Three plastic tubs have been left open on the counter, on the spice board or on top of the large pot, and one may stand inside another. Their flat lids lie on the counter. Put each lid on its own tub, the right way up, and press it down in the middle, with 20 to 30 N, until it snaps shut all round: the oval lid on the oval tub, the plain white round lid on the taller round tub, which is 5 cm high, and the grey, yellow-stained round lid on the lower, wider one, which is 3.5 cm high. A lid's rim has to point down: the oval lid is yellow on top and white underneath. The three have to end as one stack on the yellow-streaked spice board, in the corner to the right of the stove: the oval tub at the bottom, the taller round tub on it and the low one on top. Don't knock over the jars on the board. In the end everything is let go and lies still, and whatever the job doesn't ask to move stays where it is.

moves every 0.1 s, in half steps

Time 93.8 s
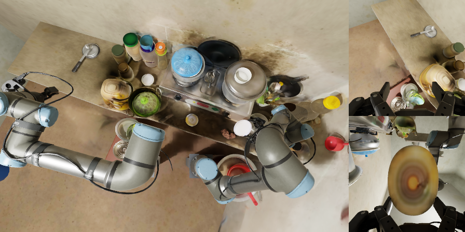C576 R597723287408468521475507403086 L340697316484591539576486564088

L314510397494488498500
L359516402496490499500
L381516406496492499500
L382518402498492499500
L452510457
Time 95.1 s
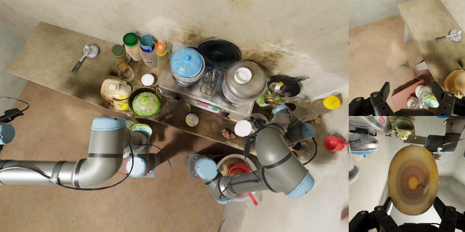C576 R598725285405474516480515403085 L307700293482592535571488570088

R543546469540466442490
R569560474544460426490
R598566487541458417490
R623562502536464413490
R633546514529470419490
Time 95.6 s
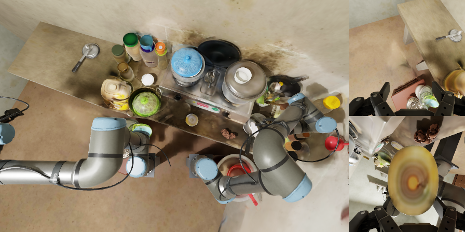C576 R618738282407534487527542414085 L307700293482592535571488570088

R620528520522478433490
R583512517514488456490
R537504509506496479490
R509500503
hold
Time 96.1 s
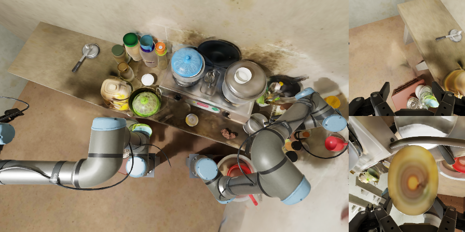C576 R632740284420558484544540420085 L307700293482592535571488570088

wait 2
R500504500501498498490
R503512497505494493490
R505526493510490484490
R508536490516484474490
R512544490519480466490
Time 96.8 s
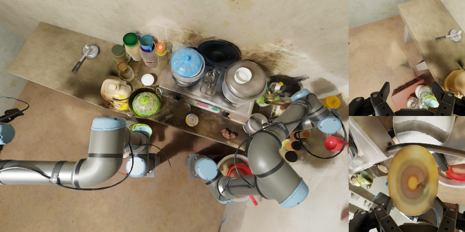C576 R633746283428568483555539426085 L307700293482592535571488570088

R519548490521476459490
R525550490523476455490
R528546493524476451490
R534540495524476451490
R535534498522476451490
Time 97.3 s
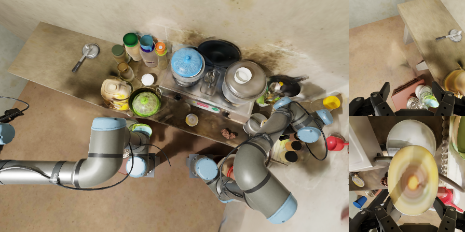C576 R639756281462591487580526445085 L307700293482592535571488570088

R537524498521478452490
R532516501521480454490
R530508500517484459490
R523504500515488465490
R517500500510492474490
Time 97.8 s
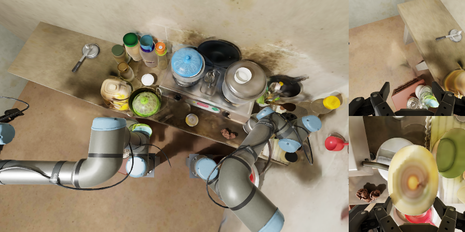C576 R646759281495600498591504459085 L307700293482592535571488570088

R511500500506494483490
R504500499502496494490
hold
hold
hold
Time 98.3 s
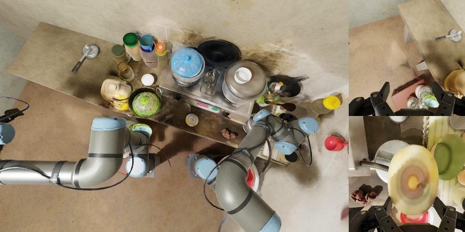C576 R647759281500600500592500461085 L307700293482592535571488570088

hold
R518506502
R562524510
R617548512
R650570508
R648578496
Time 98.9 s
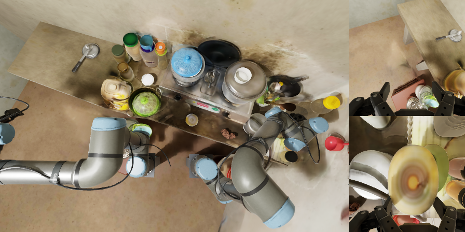C576 R668768283500600500592500461085 L307700293482592535571488570088

R605564491
R550534492
R511508498
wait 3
R500502500
R500504500
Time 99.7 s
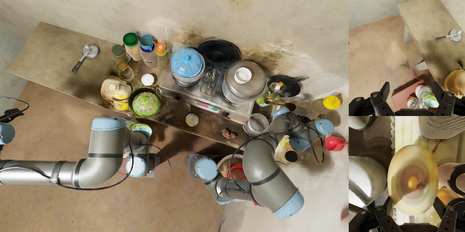C576 R678774282499600500592500461085 L307700293482592535571488570088

R500506500
R500508500
R498508499
R498508499
R498508499
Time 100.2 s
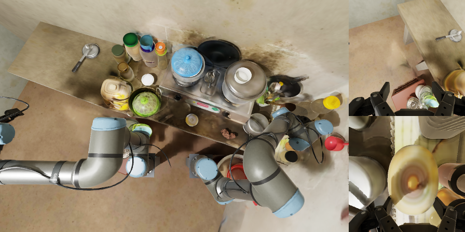C576 R678775282500600500592500461085 L307700293482592535571488570088

R500508500
R498508499
R498508499
R498508499
R500508500
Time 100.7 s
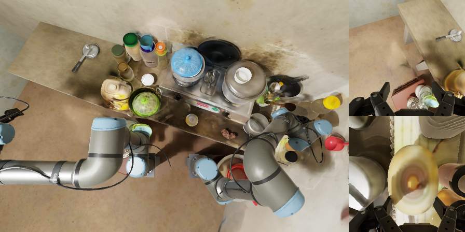C576 R678776282500600500592500461085 L307700293482592535571488570088

R498506499
R498506499
R498508499
R498508499
R498508499
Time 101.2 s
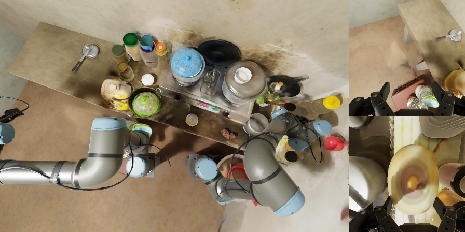C576 R678777282500600500592500461085 L307700293482592535571488570088

R500500500
R500500500
hold
hold
hold
